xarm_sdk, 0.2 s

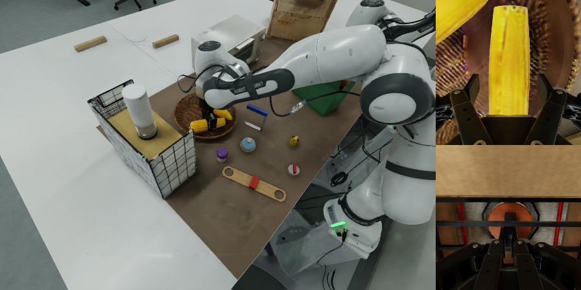R 401 -18 105, 2 -1 -100, -97 22 -2, 9. L 642 531 41, -1 1 -100, -89 46 1, 71. Camera 241 956 716, 35 -45 -82, -73 -68 6
right.set_servo_cartesian([401.3, -17.9, 105.2, -178.9, -0.2, -103.0])
right.set_gripper_position(87)
left.set_servo_cartesian([641.7, 530.5, 40.6, 179.5, 0.2, -117.4])
left.set_gripper_position(688)

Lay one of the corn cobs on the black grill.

right.set_servo_cartesian([401.5, -15.6, 94.5, -178.2, -0.7, -103.6])
right.set_gripper_position(0)
left.set_servo_cartesian([639.1, 529.1, 39.9, 179.8, 0.6, -116.5])
left.set_gripper_position(691)
